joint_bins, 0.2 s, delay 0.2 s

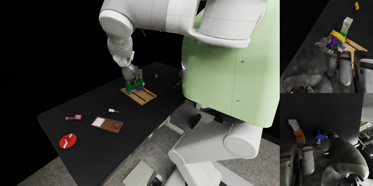R joints 98 -69 -69 86 -88 -43 7, 284 -393 21, 0 22 -98, -100 -1 0, 20, tips -43 -82 195, -42 -110 196, -24 -79 96, -4 -83 91, 16 -88 80. L joints 108 -20 -46 72 90 -38 -32, 500 34 151, 40 -76 -51, -71 9 -70, 18, tips -42 81 194, -42 107 195, -25 76 99, -5 79 94, 14 82 85. Camera -67 610 564, 53 -62 -57, -76 -65 0

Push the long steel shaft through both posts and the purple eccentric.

174 89 127 143 100 174 138 0 128 128 128 128 128 128 128 128 128 128 128 128 128 128 128 128 128 128 128 128 128 128 0 128 128 128 128 128 128 128 128 128 128 128 128 128 128 128
